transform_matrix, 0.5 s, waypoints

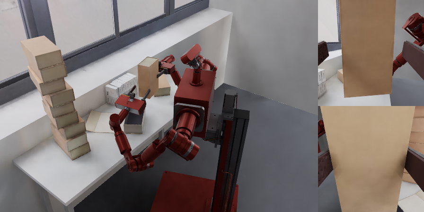R 363 -263 352, 19 98 7, 98 -19 0, 74. L 392 -133 316, -22 -94 26, -97 23 1, 94. Base. Head -12 41. Camera -121 1393 1293, 21 -80 -56, -97 -26 0
right matrix: -0.010 0.982 0.188 0.363 -0.065 -0.188 0.980 -0.263 0.998 -0.002 0.065 0.352; gripper: 0.074
left matrix: 0.071 -0.972 -0.224 0.392 0.252 0.235 -0.939 -0.133 0.965 0.010 0.262 0.316; gripper: 0.094
base: 0.000 0.000 0.000
head: -0.210 0.719

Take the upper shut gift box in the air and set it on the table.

right matrix: -0.009 0.982 0.188 0.362 -0.064 -0.188 0.980 -0.263 0.998 -0.003 0.064 0.351; gripper: 0.033
left matrix: 0.068 -0.970 -0.234 0.382 0.255 0.244 -0.936 -0.174 0.964 0.003 0.264 0.347
